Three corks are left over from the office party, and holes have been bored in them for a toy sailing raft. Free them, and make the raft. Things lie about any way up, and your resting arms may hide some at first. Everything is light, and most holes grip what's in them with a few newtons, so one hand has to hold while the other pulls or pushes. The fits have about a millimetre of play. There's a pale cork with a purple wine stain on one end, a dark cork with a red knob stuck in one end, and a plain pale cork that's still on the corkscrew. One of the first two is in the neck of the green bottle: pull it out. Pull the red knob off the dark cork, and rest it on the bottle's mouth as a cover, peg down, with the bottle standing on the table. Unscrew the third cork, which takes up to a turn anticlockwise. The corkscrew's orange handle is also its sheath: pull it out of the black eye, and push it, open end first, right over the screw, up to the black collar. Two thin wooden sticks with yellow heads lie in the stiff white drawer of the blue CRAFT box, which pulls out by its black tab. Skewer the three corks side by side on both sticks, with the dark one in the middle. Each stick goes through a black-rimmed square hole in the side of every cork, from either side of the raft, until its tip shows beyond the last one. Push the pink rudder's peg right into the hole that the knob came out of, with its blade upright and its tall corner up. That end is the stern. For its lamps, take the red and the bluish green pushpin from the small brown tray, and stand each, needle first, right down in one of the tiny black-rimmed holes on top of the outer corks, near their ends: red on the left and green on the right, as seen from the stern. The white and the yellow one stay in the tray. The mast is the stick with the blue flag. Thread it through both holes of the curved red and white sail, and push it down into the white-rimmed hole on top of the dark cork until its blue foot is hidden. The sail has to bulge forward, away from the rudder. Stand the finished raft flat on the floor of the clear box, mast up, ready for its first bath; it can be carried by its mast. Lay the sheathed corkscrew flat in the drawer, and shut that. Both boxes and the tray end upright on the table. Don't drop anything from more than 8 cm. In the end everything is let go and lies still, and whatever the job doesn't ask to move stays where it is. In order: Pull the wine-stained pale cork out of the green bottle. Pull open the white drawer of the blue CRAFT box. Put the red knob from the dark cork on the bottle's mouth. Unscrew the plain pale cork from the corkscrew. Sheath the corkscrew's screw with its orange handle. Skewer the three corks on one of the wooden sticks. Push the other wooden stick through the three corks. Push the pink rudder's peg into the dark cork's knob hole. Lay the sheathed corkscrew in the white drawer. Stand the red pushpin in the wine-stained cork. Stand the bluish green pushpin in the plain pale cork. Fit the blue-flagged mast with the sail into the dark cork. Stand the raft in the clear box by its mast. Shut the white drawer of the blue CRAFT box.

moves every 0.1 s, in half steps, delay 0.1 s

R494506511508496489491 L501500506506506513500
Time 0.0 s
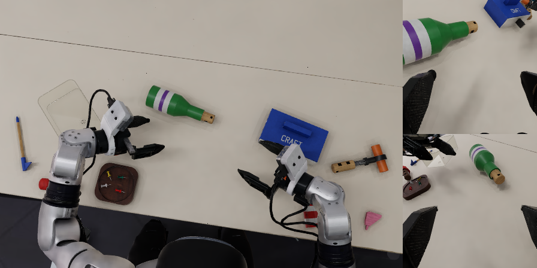C574 R528718299420530553560525576082e567711231 L477723312584546527547461421082e434702257

R487512522515492478491 L501502510514514526500
R483518533520490471487 L502502516519518536500
R483520537522488468491 L504502516520520538500
R482522539521488466486 L505502518520520538500
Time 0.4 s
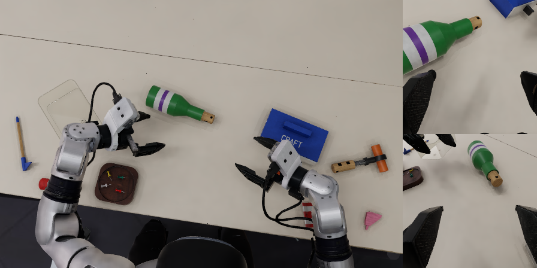C574 R525720302422534552558512580069e567710235 L477723314579556525546474415082e433699260

R480522539523488466490 L505500518520522538500
R478524540521490466487 L505500519520522538500
R478522542524490468491 L505498519520520538500
R476522542524488468489 L503500520520520538500
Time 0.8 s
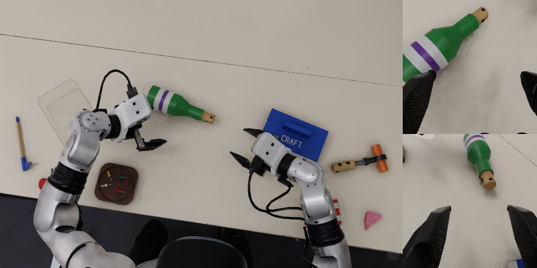C574 R521723309425543551552491585053e566709241 L479723317568570523538493408082e434695265

R476524542523488466492 L503500522518520540500
R476524540523488466500 L504500524520520539495
R477524536521490466500 L501502522518518540495
R473524534520490471500 L499504522518518538500
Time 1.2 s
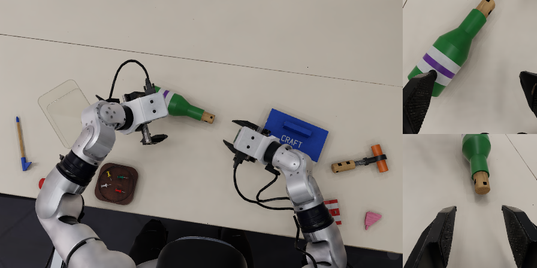C574 R517728315430550551542470586044e563708248 L480723321554581524526511404079e437690270

R471522535519492475500 L502498524520520538500
R481516523512496486500 L502500524520520538500
R494504513507498493500 L502500524520520539500
R501494506 L502502524520520539500
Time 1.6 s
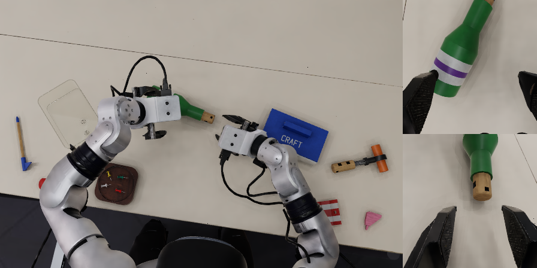C574 R513732319434554552534459585044e560708252 L481723324538588527509525404078e440687274

R499492506 L502502524520520539500
R499490506 L499504522520518538500
R499492506 L499502522522518537500
R499492504 L499504520522520537500
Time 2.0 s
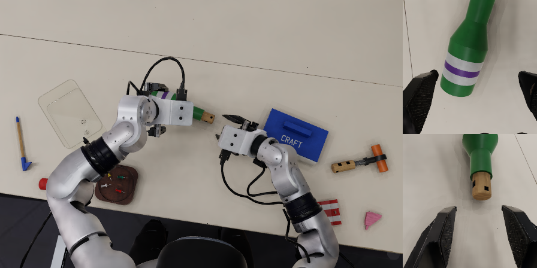C574 R513732320434554553533458585044e560708252 L481724327521592533491535407078e444684278

R501494504 L501502522522520539500
R500496502 L501504520519516530500
L499504518513510522500
L497504519512506514500
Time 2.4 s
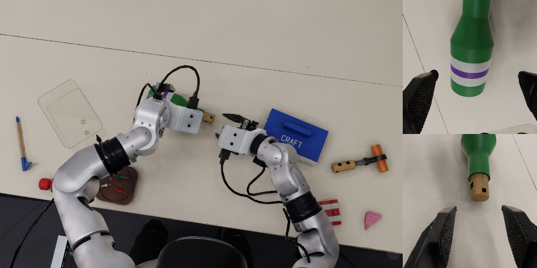C574 R513732320434554553533458584044e560707252 L481727329507591540473540412078e447683279

L501504518512506512500
L500498516509504509500
L500494512507502505500
L499488510
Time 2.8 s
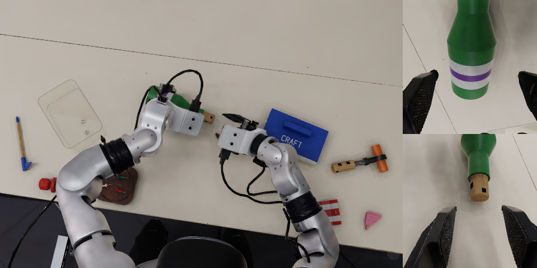C574 R513732320434554553533458584044e560707252 L481729330502590542468541415078e448684280

L503486510
L503488510
L503488510
L501490508
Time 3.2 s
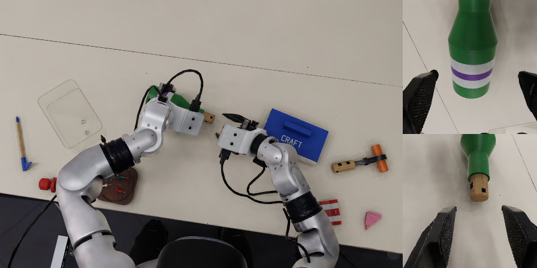C574 R513732320434554553533458584044e560707252 L481729331502590543467542415078e448684280

L501494506
L501496504
L500496502
hold
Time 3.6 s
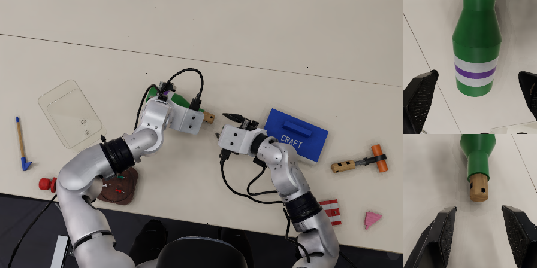C574 R513732320434554553533458584044e559707253 L481728331502590545467543416078e448684280

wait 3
R487510510 L499518508
R478516517 L496532517
R476522518 L492538517
R484524513 L490538514
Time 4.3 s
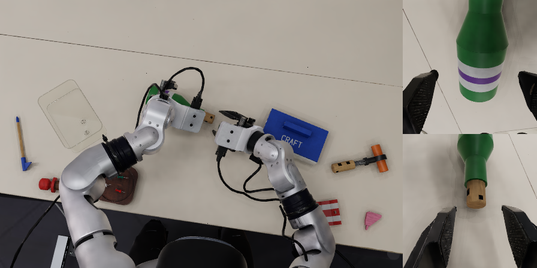C574 R510732322434553554534457584044e558707254 L481730333502589546467544416078e449685280

R485520510497500496500 L493534509
R485518508 L495530507496498503500
R487516506 L494528503
R489514506 L492526503
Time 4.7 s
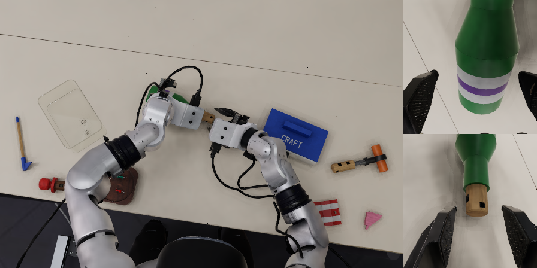C574 R508735325435554554533457584044e555707256 L481734336502589546468544416078e451687280

R487512506 L494524503
R486510504 L496524501
R490510501 L495522497
R492508501 L495518497
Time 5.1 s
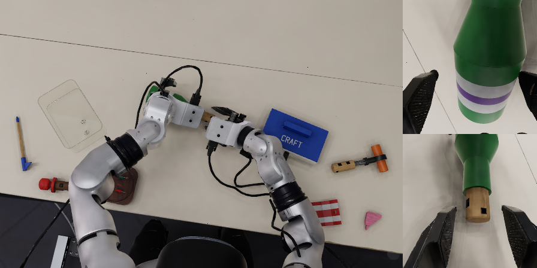C574 R506736326435554554534457584044e553707258 L480736337501589546468544416078e453688281

R492506501500500498460 L497516494496500501460
R494504499500500498460 L497514494496500501460
R495504497498498498469 L497512494498500500460
R495504497498498500478 L497510494498500500460
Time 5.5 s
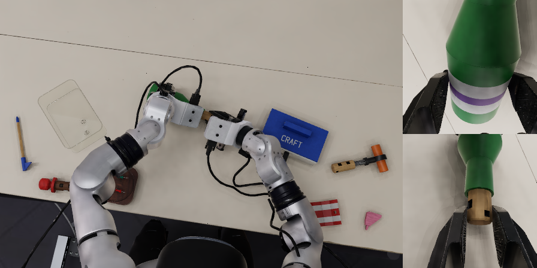C574 R506737326436554554534457584022e552707258 L480737338501589546468544416054e453688281

R495504497498498500479 L499510494496500501460
R495504497498498500479 L499510492496500501460
R495504497 L497510494
R497504496 L499508494
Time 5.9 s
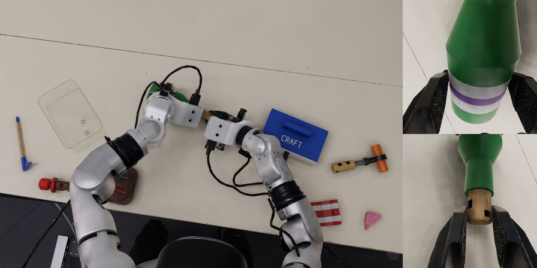C574 R506737326436554554533456584022e552707258 L480737338501589546468544416054e453688281

R497504496 L497510494
R498504498 L499508494
R500504498 L499508494
L499508494
L499508494
L499508494
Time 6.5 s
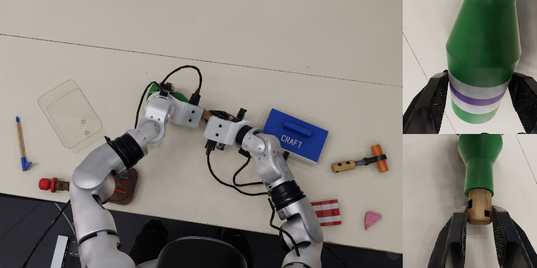C574 R506737326436554554533456584022e553707258 L480737338501589546468544416054e453688281

L499508494
L499508494
L499508494
L499508494
L499508494
R511502494 L499508494
R523502489 L499508494
R528502486 L499508494
R530500487 L499508494
R527500490 L499508494
R521502493 L497508494
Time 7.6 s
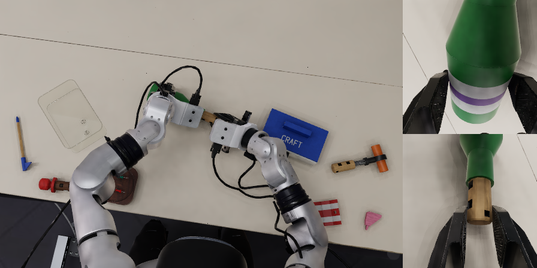C574 R509737325435554554533456584022e555707256 L480737338501589546467544416054e453688281

R517500493 L497508494
R519498493 L499508494
R523498493 L497508494
R520488501 L497508494
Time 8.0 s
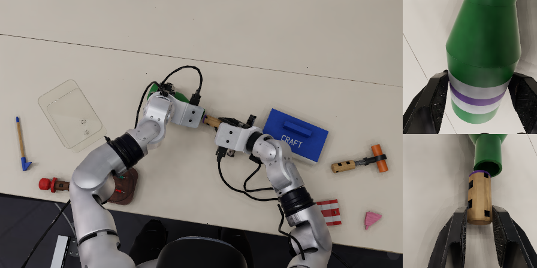C574 R512739322436557551531458585022e557708255 L480737338501589546467544416054e453688281

R515482504507502503490 L499508494
R509482507507502503490 L497508494
R507484507507502503490 L497508494
R507484509505502503490 L497508494
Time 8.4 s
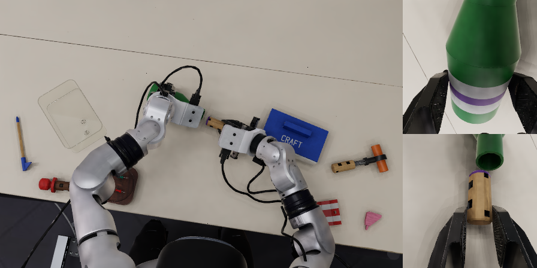C574 R514739321436557551531458585022e558708253 L480737338501589546467544416054e453688281

R505484509505502503490 L497508494
R507484509505502503490 L499508494
R508484511507504503490 L497508494
R503486510 L497508494
